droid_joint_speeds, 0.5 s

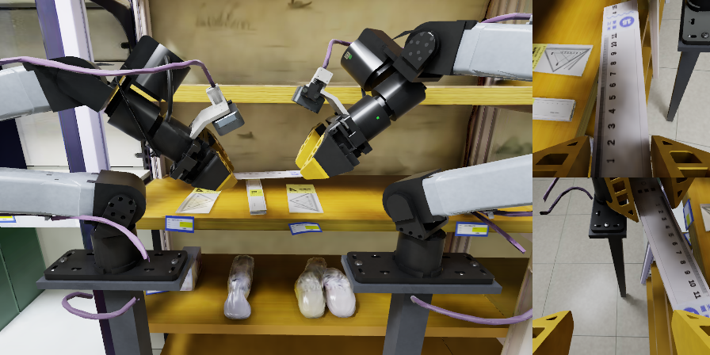R joints 41 26 33 -59 -38 -36, 41 -59 156, -4 79 -62, 100 2 -4, 60. L joints -68 12 24 -49 -1 15, 70 64 133, 31 -73 -61, -95 -23 -22, 34. Camera -414 -8 282, 95 2 -31, 2 -100 0

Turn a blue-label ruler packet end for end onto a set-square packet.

[0.00, -0.02, -0.01, 0.01, 0.01, 0.02, 0.35, 0.11, -0.03, 0.04, -0.10, 0.27, 0.21, 0.68]
